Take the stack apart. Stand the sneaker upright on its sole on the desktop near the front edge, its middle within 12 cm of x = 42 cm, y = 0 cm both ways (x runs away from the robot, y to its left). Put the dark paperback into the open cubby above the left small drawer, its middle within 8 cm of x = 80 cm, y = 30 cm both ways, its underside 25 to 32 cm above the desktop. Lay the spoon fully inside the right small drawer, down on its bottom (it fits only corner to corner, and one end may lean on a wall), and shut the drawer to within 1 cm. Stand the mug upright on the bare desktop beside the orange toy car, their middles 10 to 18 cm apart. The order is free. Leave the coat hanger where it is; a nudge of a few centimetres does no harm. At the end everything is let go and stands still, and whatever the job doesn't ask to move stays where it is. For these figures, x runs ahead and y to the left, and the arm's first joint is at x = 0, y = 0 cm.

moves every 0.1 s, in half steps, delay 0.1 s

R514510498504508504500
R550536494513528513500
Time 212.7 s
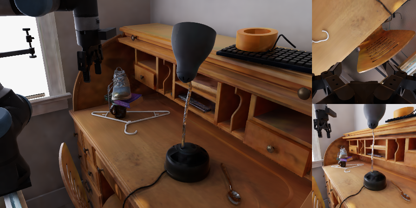C524 R447567463501600500481500402085

R601576483527556527500
R655618462543588541500
R698656431558616552500
R664632437549598543500
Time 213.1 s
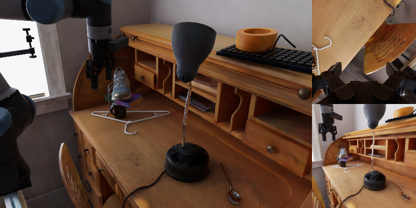C524 R457574462492599510461506408085

R673646410554610546500
R667648389556612546500
R628618407544588535500
R617612398544584533500
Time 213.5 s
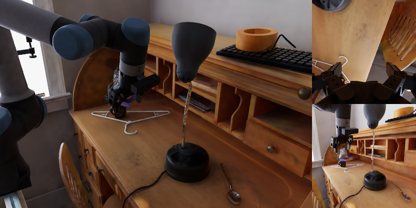C524 R478591452484591537423513437085

R587590414535566526500
R559564437524548519500
R536540460515530512500
R520522478509518507500
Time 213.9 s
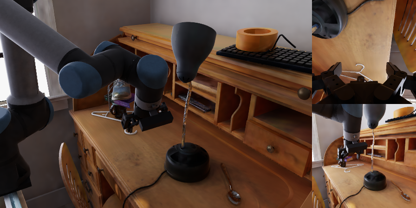C524 R490603442488583555407510464085

R509512489504508504500
R504506496
R502504498
hold
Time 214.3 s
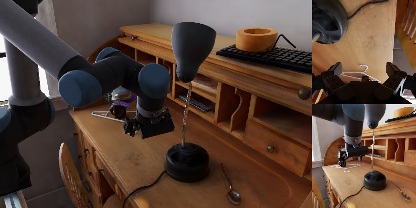C524 R491605440489581557405509469085

hold
R512502497500502500500
R547506485500506502500
R597516469500512504500
R655530450501520506500
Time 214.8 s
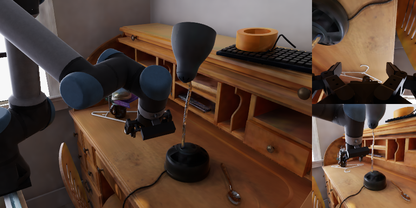C524 R493605439489581558405509470085

R710552436501526506500
R749580428501532508500
R703570443501526506500
R713594444501526508500
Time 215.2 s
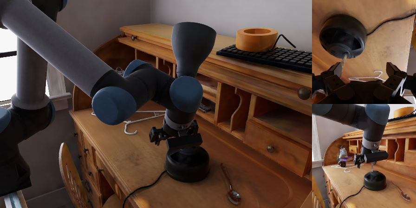C524 R516610432493580559402506480085

R715614448503528508500
R722636449503530510500
R671612463503524508500
R655616468503522508500
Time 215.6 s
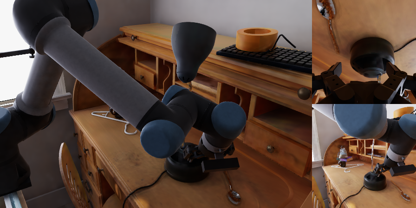C524 R542623424498580560400503492085

R628608477503518506500
R603590484502514504500
R572566492502510504500
R542540497
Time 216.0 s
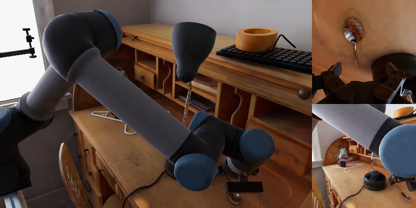C524 R558636421501579561400501501085

R522522502
R511510505
R505504506
R501502506
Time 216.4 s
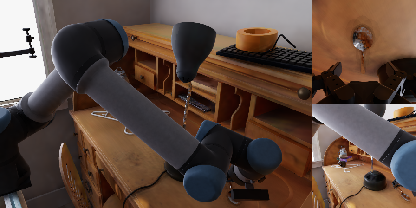C524 R562639420502579562400500503085

R501500506
R498500504
hold
hold
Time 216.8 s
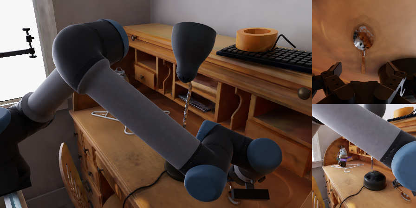C524 R562640421501578562400500503085

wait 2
R501514510
R503542530498502500500
R504556540
R504550536
R503538526
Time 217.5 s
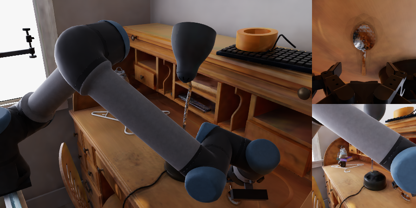C524 R563643423502579561400500503085

R500522516
R499514508
R498508504
R498506502
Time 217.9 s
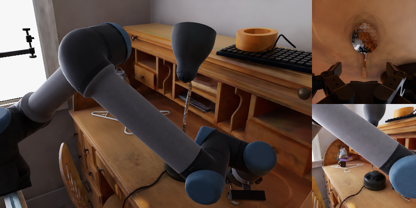C524 R563646425502579561400500503085

R498504502
hold
hold
hold
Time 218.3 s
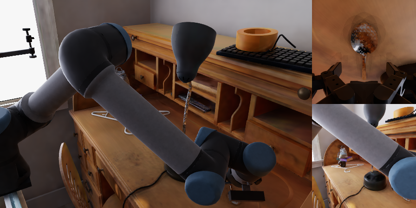C524 R563647426502579561400500504085

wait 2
R500498500500500500460
R500498500500500500460
R500498500500500500460
hold
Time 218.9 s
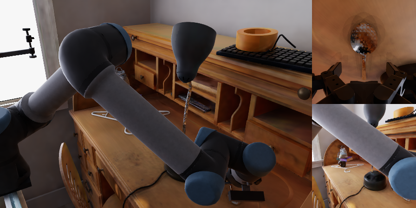C524 R563647426502579561400499504081

R500498500500500500460
R502498500500500500460
R502498500500500498460
R502498500500500498460
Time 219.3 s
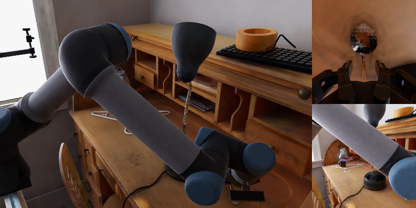C524 R563647426502579561400499504043

R502498500500500498460
R502496500500500500472
R487478495500508496486
R473458493499518492492
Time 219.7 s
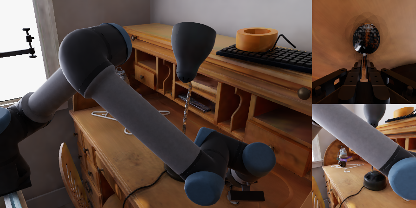C524 R563647426502579561400500504008

R461448494496530486492
R451444495494540481492
R461458496496534484492
R472470497497524488492
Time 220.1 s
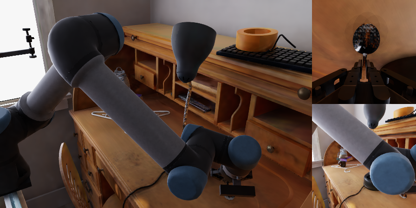C524 R559642426512579560401505514008

R484482498499514492492
R492490497500508496492
R496494496
R498496496
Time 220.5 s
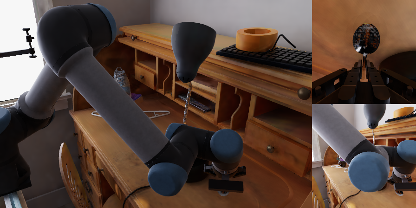C524 R556639426520579558403509521008

R500498496
hold
hold
R493506489500506502492
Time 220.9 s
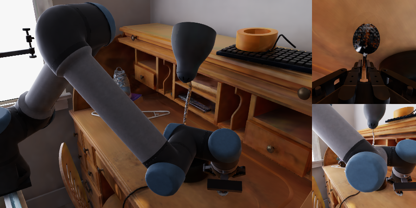C524 R556639425521579557403509523008

R468520469503524506492
R437536443505544509492
R407546426508564513492
R391548422510572513493
R400538433507564511493
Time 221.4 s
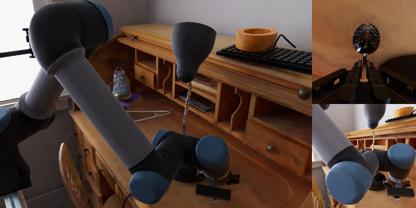C524 R550642420527579555407505537008

R426526454507546509493
R453514473505528506493
R474508487502514504493
R487504495500506502493
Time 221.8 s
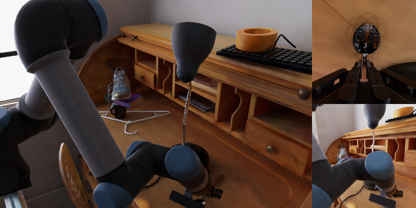C524 R540646413535579551418500557008

R494502499
hold
hold
hold
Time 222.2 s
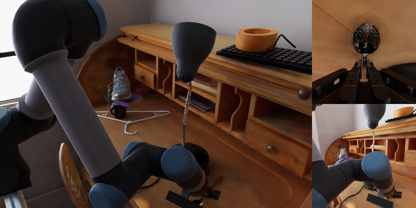C524 R539646413536579550419500558008

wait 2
R502500502500500500538
R502500502500500500538
R504464496500504500538
R503428490498510502538
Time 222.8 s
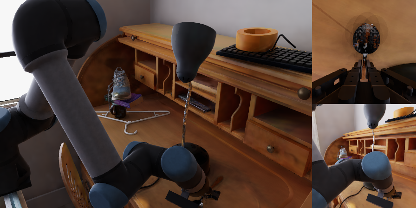C524 R539646413536579550419500558011

R518390482494522505532
R532366476491532507517
R528390481491528507500
R523420485492520505500
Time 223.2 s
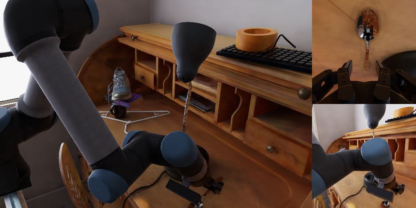C524 R541635411538581546423500564045

R513452492496512502500
R508476497498506500500
R504488500
R504494500
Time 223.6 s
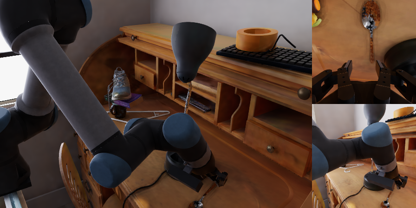C524 R543628409539582541428500569046

R502496500
hold
hold
R518492498500504500500
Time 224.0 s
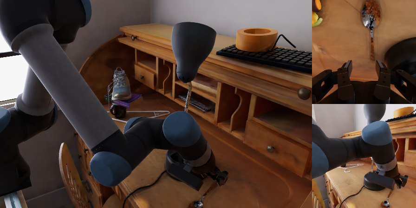C524 R543627409540582541428500570046

R563466491502512498500
R625430486504522496500
R680392488505534493500
R713366494509540491500
R671390499509532491500
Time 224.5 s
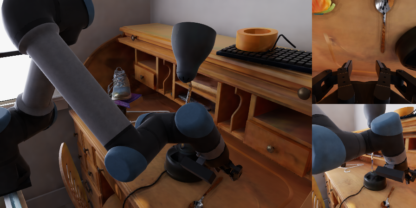C524 R559617407546581537436501577046

R660390506511530491500
R622414508509524493500
R584442509508516495500
R551468506504510498500
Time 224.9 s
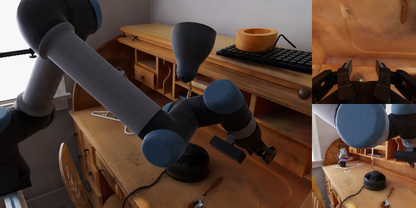C524 R576605408553577534445501583046

R527488503502506500500
R512500501
R504506500
R502510500
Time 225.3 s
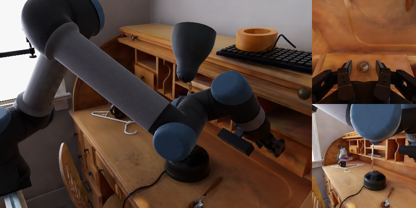C524 R581601408555576533448501585046

R500510500
R500508500
R498506500
hold
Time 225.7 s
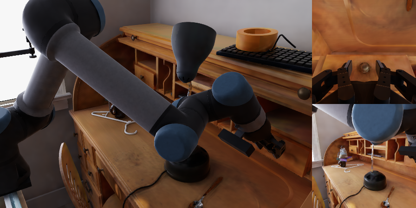C524 R581602408555577533448500585046

hold
hold
hold
R500500502500500500460
R502500504500500500460
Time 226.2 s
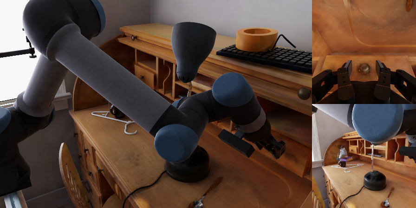C524 R581602408555577533448500585046

R502498504500500500460
R502500504
R492498497500500500463
R483498488500500500478
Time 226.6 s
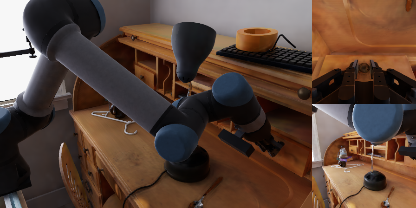C524 R581602409555577533448500585022

R500500500
R500500500
R504500502500500500514
R504500502
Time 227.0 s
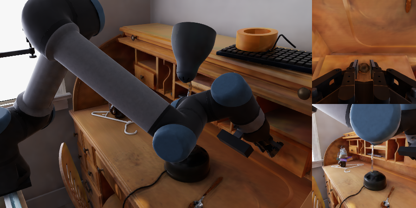C524 R580602408555577533448500585022

hold
hold
hold
R502500500500500500487
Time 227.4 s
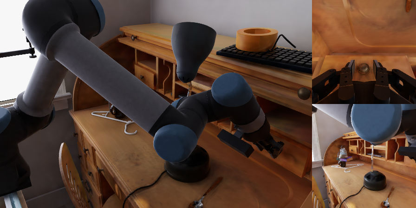C524 R580602409555577533448500585036

R500498500500500500486
R500498500500500500486
hold
R500498500500500500493
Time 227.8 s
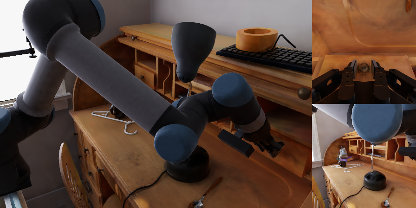C524 R581602409555577533448500585026

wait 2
R489498493
R479498488
R470498481
R461498476
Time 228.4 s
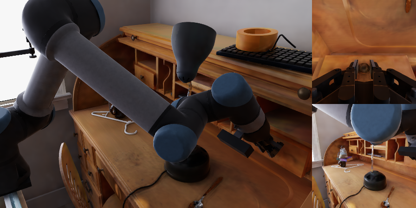C524 R580602408554577533448500585022

R459498474
R457498475
R457498473
R455498473
